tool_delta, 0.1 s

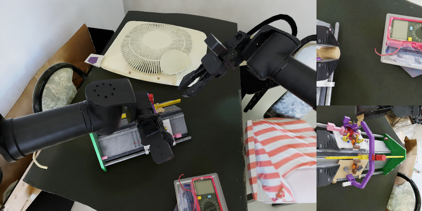R 98 530 443, -67 71 -21, -31 -2 95, 26. L 22 613 255, 29 95 8, -91 30 -30, 24. Camera 750, 0 82 58, 100 0 0

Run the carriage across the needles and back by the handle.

R500500500500500500501 L500484503501500500497
